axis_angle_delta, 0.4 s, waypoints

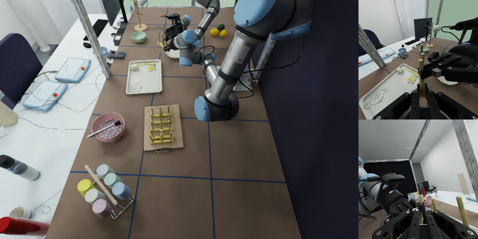R 499 -38 307, 43 90 4, 88 -40 -25, 8. L 493 -23 248, 49 -59 -64, -78 -63 0, 18. Camera 357 1109 1015, 3 -57 -82, -100 -4 -1

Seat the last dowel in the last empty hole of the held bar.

right position: 0.1 0.1 -0.5; rotation: 0.81 -0.33 0.49 0.1; gripper: 0.0
left position: 0.0 0.0 0.0; gripper: 0.0
